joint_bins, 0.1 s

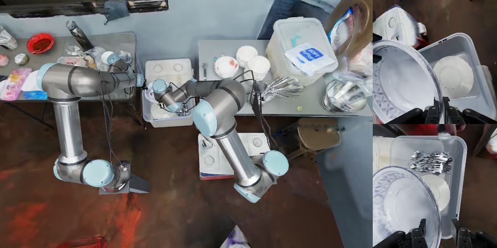R joints 129 -44 91 -151 -94 -60, 499 154 -53, 24 11 -97, -96 -15 -25, 45. L joints 77 -45 96 -140 -118 2, 627 266 -76, -12 -45 -88, 22 85 -47, 9. Camera -142 7 1076, 38 -1 -92, -6 -100 -1

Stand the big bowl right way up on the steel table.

128 128 128 128 128 128 14 128 128 128 128 128 128 1
